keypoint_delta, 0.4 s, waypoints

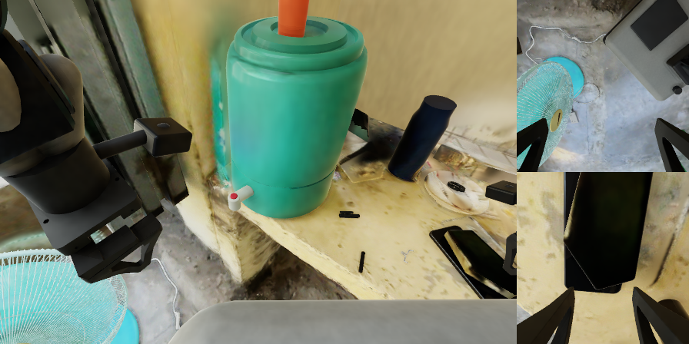R 448 418 198, 0 100 0, 94 0 35, 48. L -156 251 153, 1 100 8, 72 5 -69, 89. Base. Camera 500, 0 71 71, 100 0 0

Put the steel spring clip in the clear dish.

R487498546510505527492485572 B500500500
